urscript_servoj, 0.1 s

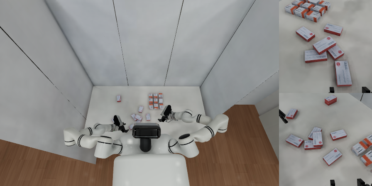R joints 32 56 -143 -117 -112 -35 180, 302 -151 153, 28 45 -85, 85 -52 0, 48. L joints -14 -64 152 108 112 18 -156, 241 170 71, 26 -51 -82, -89 -45 0, 59. Camera -159 16 1396, 50 2 -87, -1 -100 -2
servoj([0.5530, 0.9844, -2.4959, -2.0364, -1.9473, -0.6047, 3.1497]) # right
rq_move(48) # right
servoj([-0.2477, -1.1095, 2.6453, 1.8866, 1.9466, 0.3175, -2.7160]) # left
rq_move(3) # left

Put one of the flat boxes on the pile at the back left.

servoj([0.5462, 0.9631, -2.5035, -2.0464, -1.9079, -0.5800, 3.0953]) # right
rq_move(41) # right
servoj([-0.2015, -1.1588, 2.6081, 1.8837, 2.0294, 0.3494, -2.7514]) # left
rq_move(0) # left
